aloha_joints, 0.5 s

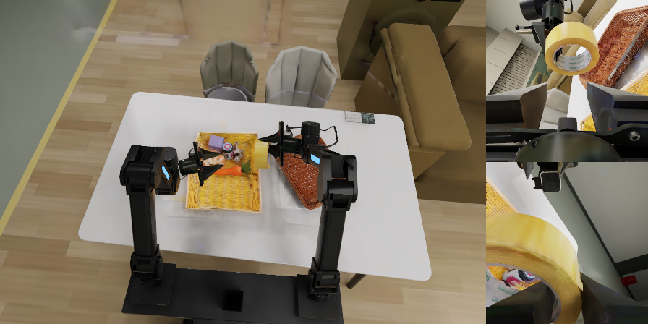R joints 4 126 80 8 -66 78, 479 -55 270, 23 94 -26, 52 11 85, 20. L joints 0 125 45 73 69 -110, 399 91 259, 36 -93 -10, -50 -11 -86, 45. Camera -128 -25 1186, 49 3 -87, 7 -100 1
[0.005, 2.190, 0.780, 1.279, 1.204, -1.928, 0.47, 0.066, 2.196, 1.389, 0.135, -1.147, 1.368, 0.22]

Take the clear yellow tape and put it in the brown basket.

[0.018, 2.123, 0.729, 1.306, 1.166, -1.963, 0.48, -0.008, 2.184, 1.513, -0.352, -0.810, 0.963, 0.00]
